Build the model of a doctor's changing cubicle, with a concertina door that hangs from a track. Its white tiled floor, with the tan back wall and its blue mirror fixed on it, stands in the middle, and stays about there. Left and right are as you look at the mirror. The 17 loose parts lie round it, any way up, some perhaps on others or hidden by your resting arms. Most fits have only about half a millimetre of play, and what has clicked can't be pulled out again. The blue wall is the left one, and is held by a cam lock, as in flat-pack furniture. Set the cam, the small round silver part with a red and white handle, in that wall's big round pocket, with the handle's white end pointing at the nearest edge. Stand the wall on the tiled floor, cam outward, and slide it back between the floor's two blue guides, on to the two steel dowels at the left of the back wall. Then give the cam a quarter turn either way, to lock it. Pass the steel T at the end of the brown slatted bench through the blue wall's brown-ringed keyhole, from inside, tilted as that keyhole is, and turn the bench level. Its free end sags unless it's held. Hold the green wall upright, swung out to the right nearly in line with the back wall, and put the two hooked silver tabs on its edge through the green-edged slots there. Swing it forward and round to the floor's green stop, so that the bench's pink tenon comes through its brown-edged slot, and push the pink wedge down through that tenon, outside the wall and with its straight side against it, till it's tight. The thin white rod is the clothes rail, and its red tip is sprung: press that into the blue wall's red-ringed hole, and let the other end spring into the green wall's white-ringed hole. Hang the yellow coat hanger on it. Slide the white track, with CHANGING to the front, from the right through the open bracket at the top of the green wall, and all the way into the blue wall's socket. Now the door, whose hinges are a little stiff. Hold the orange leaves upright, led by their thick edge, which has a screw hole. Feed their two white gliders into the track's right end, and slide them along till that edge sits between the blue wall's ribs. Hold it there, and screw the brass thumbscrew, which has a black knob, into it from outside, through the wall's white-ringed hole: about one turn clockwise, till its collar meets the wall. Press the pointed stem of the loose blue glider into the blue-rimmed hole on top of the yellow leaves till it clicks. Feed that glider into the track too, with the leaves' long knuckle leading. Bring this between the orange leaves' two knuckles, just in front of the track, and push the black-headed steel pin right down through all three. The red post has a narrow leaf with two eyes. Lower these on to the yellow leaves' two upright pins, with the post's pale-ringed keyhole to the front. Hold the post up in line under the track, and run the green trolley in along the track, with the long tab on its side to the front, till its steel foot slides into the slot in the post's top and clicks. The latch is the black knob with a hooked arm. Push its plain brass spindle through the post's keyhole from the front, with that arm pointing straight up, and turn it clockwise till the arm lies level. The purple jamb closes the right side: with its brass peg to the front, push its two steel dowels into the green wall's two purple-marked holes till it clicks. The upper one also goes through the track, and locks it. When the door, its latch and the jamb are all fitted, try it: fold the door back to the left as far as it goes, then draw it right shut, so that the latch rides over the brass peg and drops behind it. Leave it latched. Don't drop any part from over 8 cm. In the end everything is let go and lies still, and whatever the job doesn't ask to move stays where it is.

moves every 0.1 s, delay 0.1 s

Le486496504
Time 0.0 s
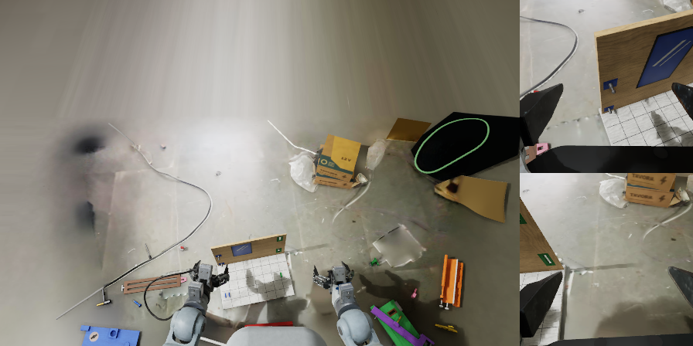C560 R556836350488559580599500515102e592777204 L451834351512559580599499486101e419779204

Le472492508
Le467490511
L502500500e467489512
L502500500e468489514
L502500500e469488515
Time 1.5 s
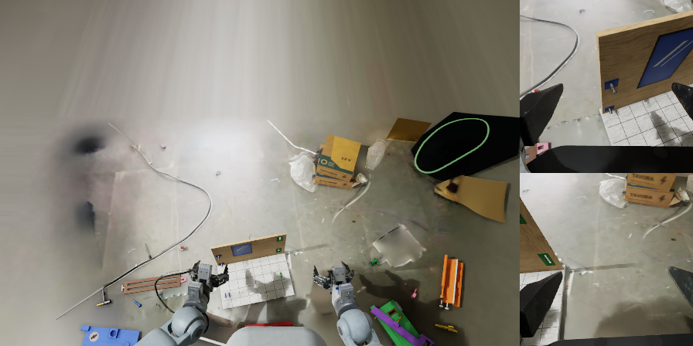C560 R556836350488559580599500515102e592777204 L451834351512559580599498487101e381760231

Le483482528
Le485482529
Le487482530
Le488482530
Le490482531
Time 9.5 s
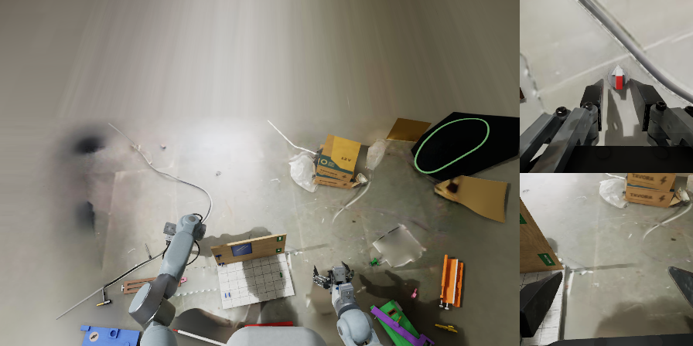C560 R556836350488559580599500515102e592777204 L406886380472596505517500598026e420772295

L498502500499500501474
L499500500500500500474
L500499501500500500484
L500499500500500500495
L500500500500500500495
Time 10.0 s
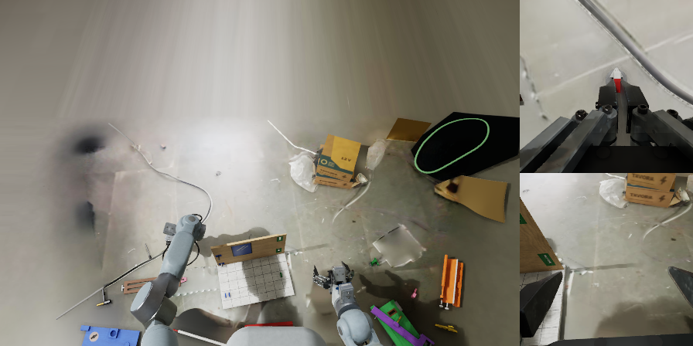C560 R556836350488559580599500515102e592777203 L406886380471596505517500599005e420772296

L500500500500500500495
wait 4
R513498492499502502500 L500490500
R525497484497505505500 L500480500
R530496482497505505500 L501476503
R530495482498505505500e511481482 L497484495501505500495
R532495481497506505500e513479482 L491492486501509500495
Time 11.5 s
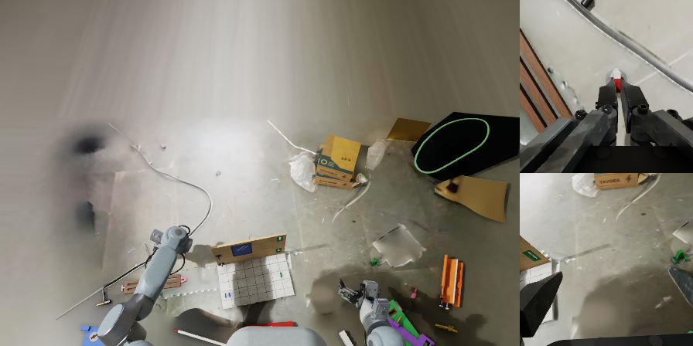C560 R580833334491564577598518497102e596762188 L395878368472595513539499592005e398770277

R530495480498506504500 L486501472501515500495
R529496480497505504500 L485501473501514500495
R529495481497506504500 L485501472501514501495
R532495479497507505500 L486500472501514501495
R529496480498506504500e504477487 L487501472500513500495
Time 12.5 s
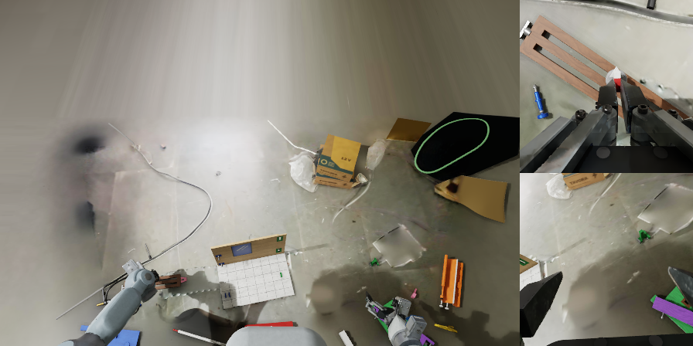C560 R597830321494567574595527483102e599748179 L378878343482594529577495564005e374751252

Re509494502 L485501470499512501495
Re510493503 L486501470498512501495
R499501499 L486500470499513500495
R498501499 L483500469499512501495
L484501469499512500495
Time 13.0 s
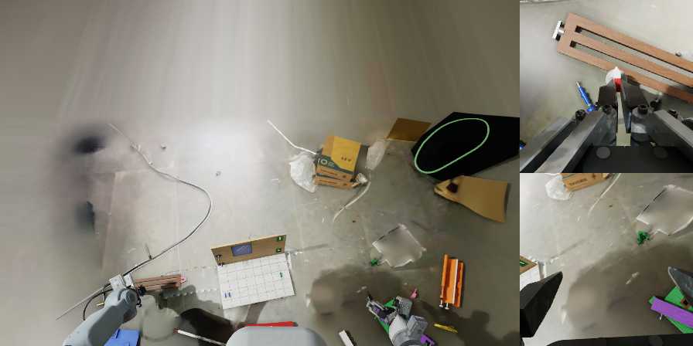C560 R598830321495566575595527483102e601747179 L368877329487594532589497546005e368738247

R498501499 L485500468498513500495
R498501499 L483500470498511501495
L482499471498511501495
Re506496502 L482499468497513500495
Re506495502 L480499468497512500495
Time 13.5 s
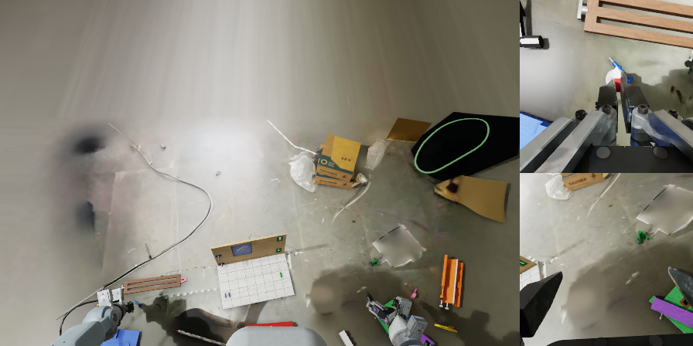C560 R598830321495566575595527483102e601747179 L362876315495595532597497524006e365728245

L479499469497512501495
L480498469496513500495
L480498470496511500495
L485498482498506501495
L490499484497505501495
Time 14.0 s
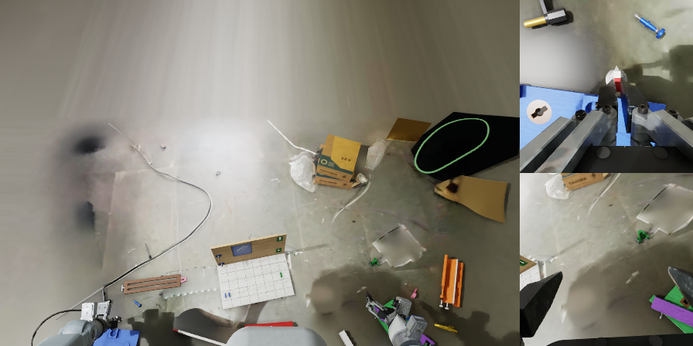C560 R598830321494567574595527483102e603746180 L352875303500596527600498505006e364721244

L493499485497506500495
L490498484497505500495
L491499487498504500495
L493499490499504500495
L494499491499503501495
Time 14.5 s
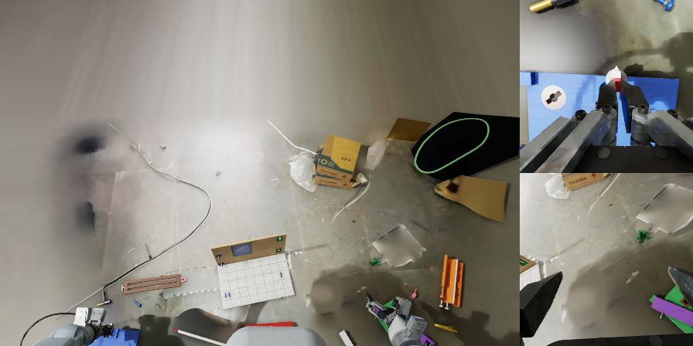C560 R598830321494567574595527483102e603746180 L350875297503597523600497496006e363719244

L494499492498503501495
L496499493499503500495
L496499493499502500495
L495500493499502500495
L497500496
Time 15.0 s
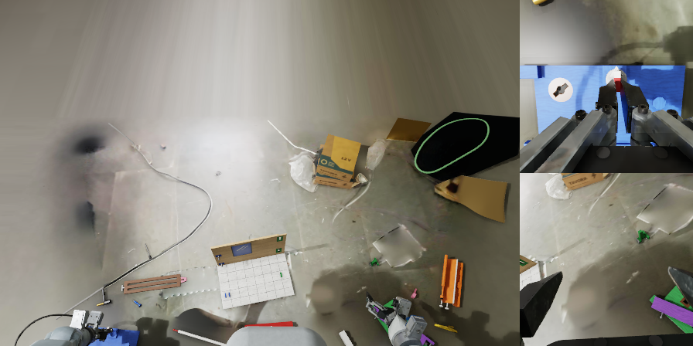C560 R598830321494567574595527483102e603746180 L348874294504598521600498492006e363718245

L498500498
hold
hold
L501506498499500500495
L501510498498500501495
L502510499
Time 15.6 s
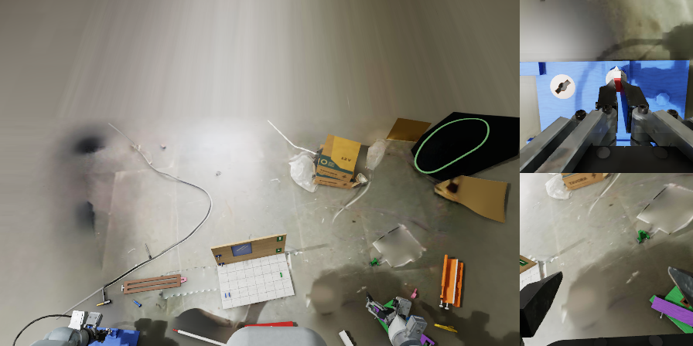C560 R598830321494567574595527483102e603746180 L347876293503598519600498492006e363720244

L500505501
L499505500499500500495
L499507500498500500495
L501508501
L500507502499500501495
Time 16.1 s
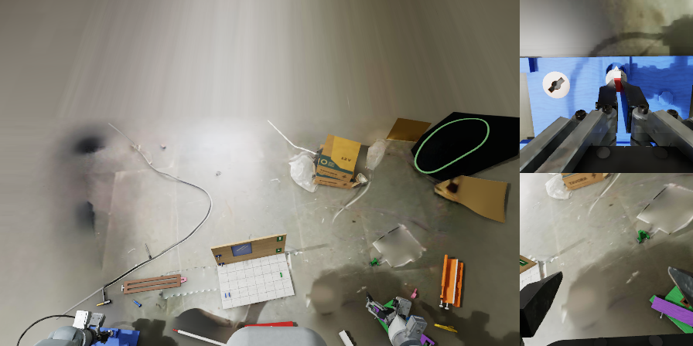C560 R598830321494567574595527483102e603746180 L348879292503598517600498492006e364723244

L500504501
L500502502
hold
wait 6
L500501502499500500495
L500503503
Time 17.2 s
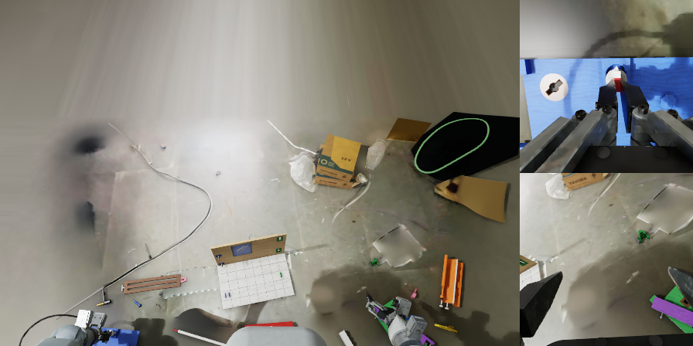C560 R598830321494567574595527483102e603746180 L348881292502599516600499492006e364725244

L501502504
L501502501
L500501500
L499502499
L500501499
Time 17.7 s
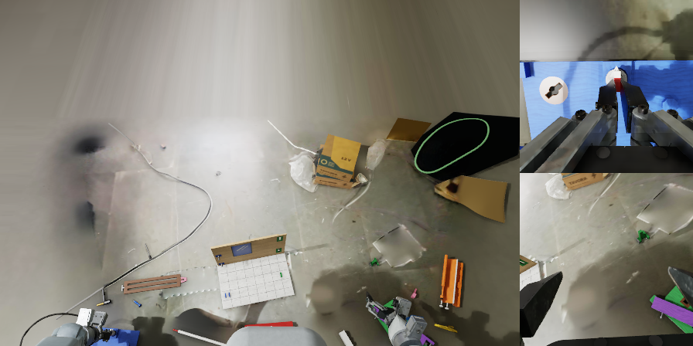C560 R598830321494567574595527483102e603746180 L347882293502599516600499492006e365727245

L501501498
L502502499
L502502500
L502502500
L500502501
L499502500
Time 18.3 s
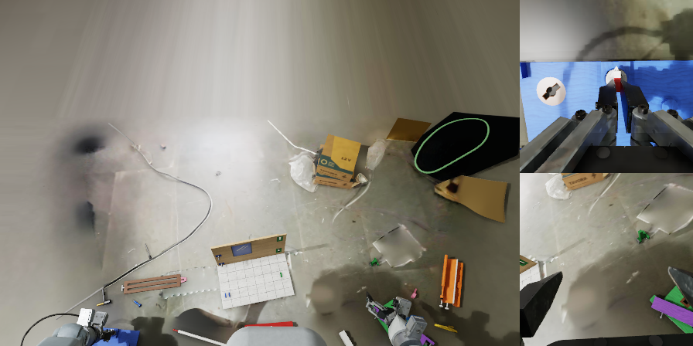C560 R598830321494567574595527483102e603746180 L348882293502599516600499492006e365727245

L499502499
hold
hold
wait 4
L501502499499499500495
L501505499
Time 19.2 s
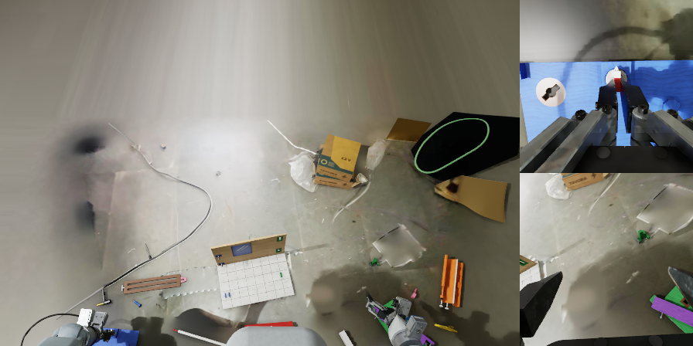C560 R598830321494567574595527483102e603746180 L348883293502599515600499492006e365729245

L500507500
L499507500
L500503500
L500501500
hold
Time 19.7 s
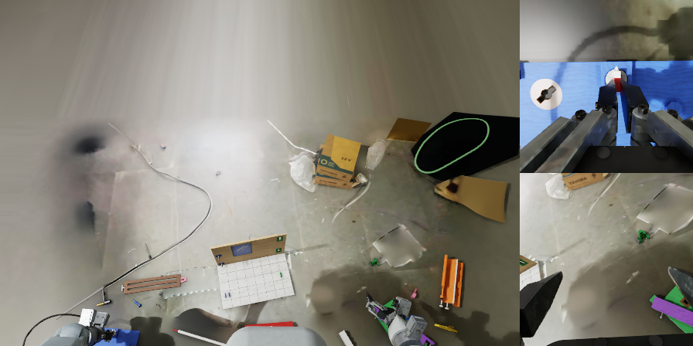C560 R598830321494567574595527483102e603746180 L348886293502599515600499492006e366731245

hold
L500500499500500500515
L500500499500500500515
L500500499500500500512
hold
hold
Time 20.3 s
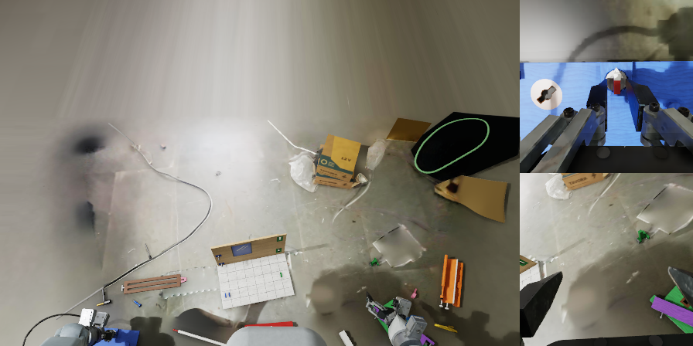C560 R598830321494567574595527483102e603746180 L348886293502599515600499492019e366731244

hold
hold
L500500500506500500533
L500501500512499500533
L500502495514500500523
L501503494514500499507
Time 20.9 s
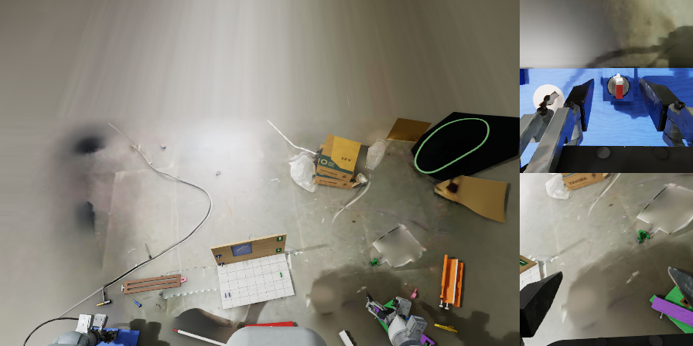C560 R598830321494567574595527483102e603746180 L348885295503595530600500493050e366731243

L500503494514500500500
L500503494514500500500
L500503494514499500500
L498503494513499500500
L498503495514500500500
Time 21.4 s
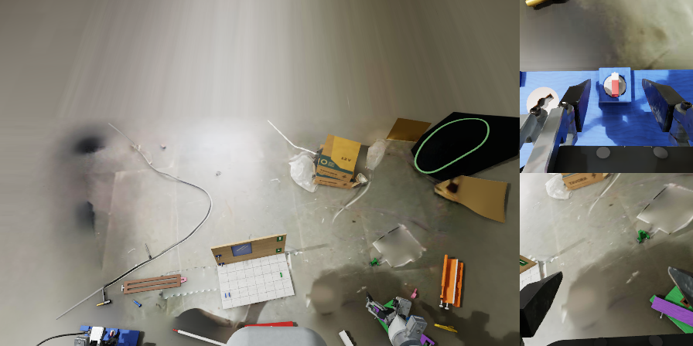C560 R598830321494567574595527483102e603746180 L349886294504584555600500493051e368737238

L497502498515500500500
L496503497508499500500
L495502497
L495498502
L498499502
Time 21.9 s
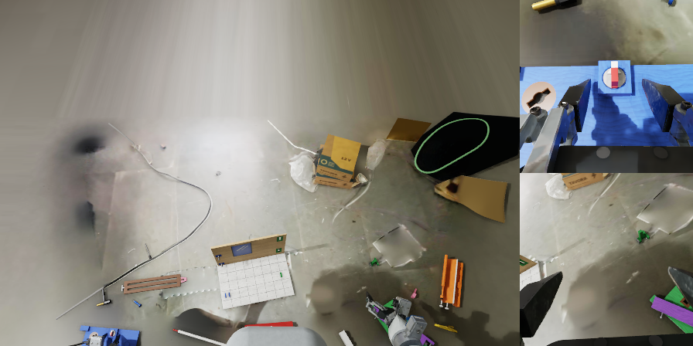C560 R598830321494567574595527483102e603746180 L348887293504576565600500493051e371744234

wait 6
L500501502
L500502503501500499500
L500503504502500499500
L500504503503500499500
L499502503502500499460
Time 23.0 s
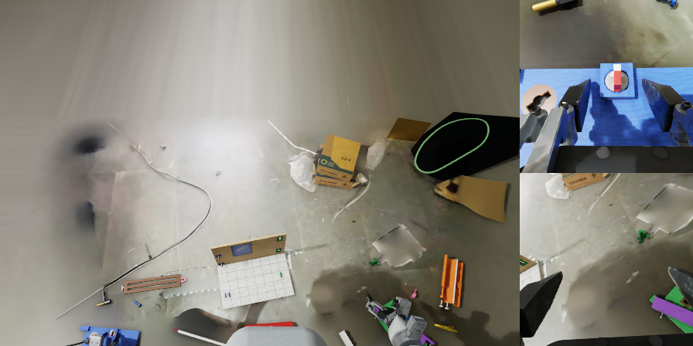C560 R598830321494567574595527483102e603746180 L348888294506574567600499493051e372746234

L498500501500500500460
L499499501500500500460
L500500501500500500469
L501500500500500500469
L500500500500500500469
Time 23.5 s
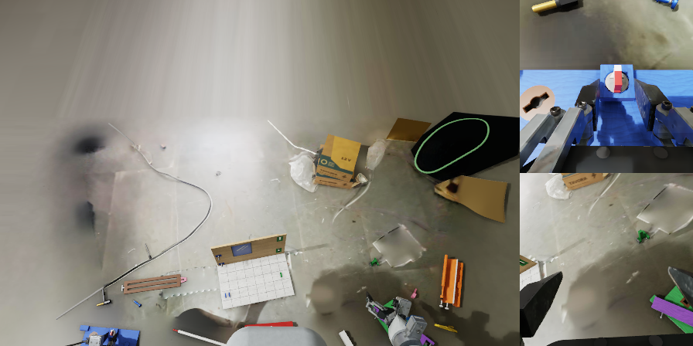C560 R598830321494567574595527483102e603746180 L348888294506574567600498493032e371745234

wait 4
L500487500
L500475500
L501468500
L505470500
L507483499
L505495499
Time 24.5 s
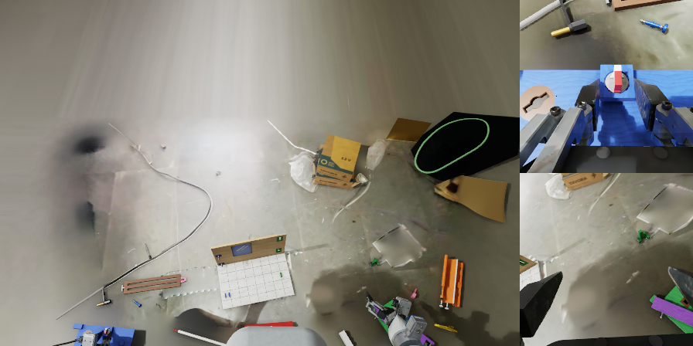C560 R598830321494567574595527483102e603746180 L347875295505574567600499493032e367734236

L504501499
hold
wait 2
R488501503501495499500 L514496508501499495490
R476502505502491497500 L526492516502498490490
R470503506502489496500 L533490520502499487490
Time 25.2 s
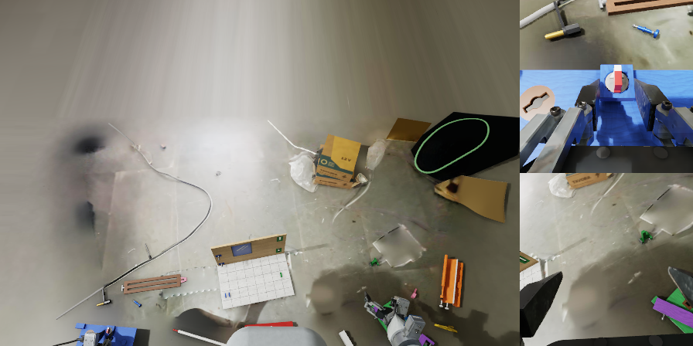C560 R594831322492566575596525489102e604746181 L352874297510573567600491495032e366732236

R479502504501492498500 L520493514501499492490
R479500505502492498500 L519493515501499492490
R476501506503490496500 L526491517502499490490
R470502506502489496500 L532488521503499488490
R479502504501492498500 L522492515501499491490
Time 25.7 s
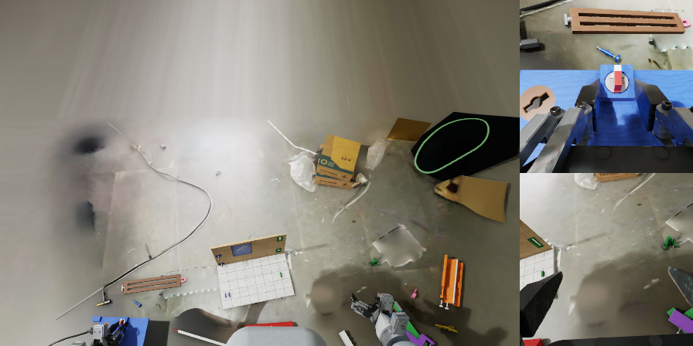C560 R582832325483564575598519506102e609746186 L366870304521569569596473497032e366731237

R479501504502492498500 L521492515501499492490
R475502505503490496500 L526489518502499490490e501501496
R470503505502489496500 L533487521503499487490e502503495
R479502504501492497500 L522492514502499491490
R480501504502492497500 L522493512501499492490
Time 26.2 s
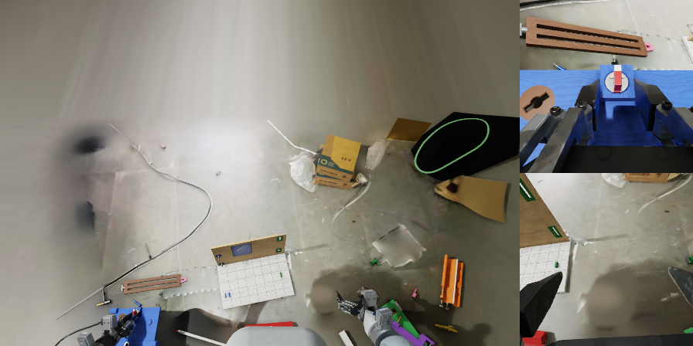C560 R570832327475563573597513522102e614748192 L378866311531563571591458498032e366732236

R475502505502490496500 L527490517501498489490
R470502505502489496500 L533487522502499487490
R480502504502492498500 L522491515502499492490
R476502504502491497500 L521491515502499491490
R470504506503488495500 L527490516502498488490
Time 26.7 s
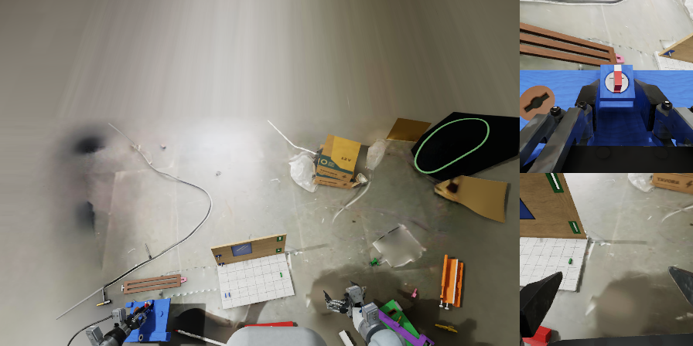C560 R558833329468563571592505538102e617751199 L389862317540557572582443500032e367734236

R471502506502489496500 L525491517502498490490
R472503505502489496500 L526491517502499490490
R469503506503487495500 L530489519502498487490
R470503505503488496500 L528490519502498488490
R471502506503489496500 L529491518502498488490
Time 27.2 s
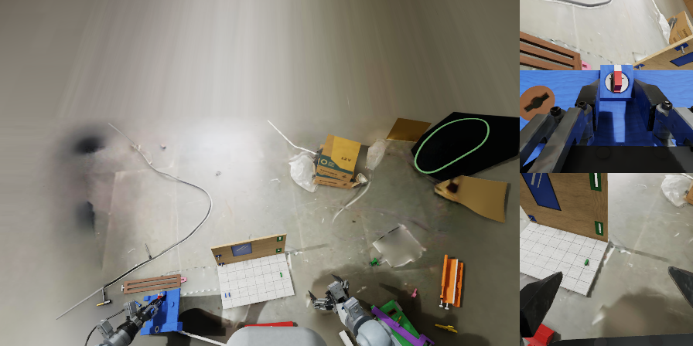C560 R543833332458562566582495557102e620757209 L403858325547546575569427501032e369740235

R469503505502488495500 L530490519502498487490
R470502506503488495500 L530490519502498487490
R468502507503487495500 L530490519502498487490
R465503506503486494500 L531491519502497486490
R471501506503489496500 L525493516502498489490
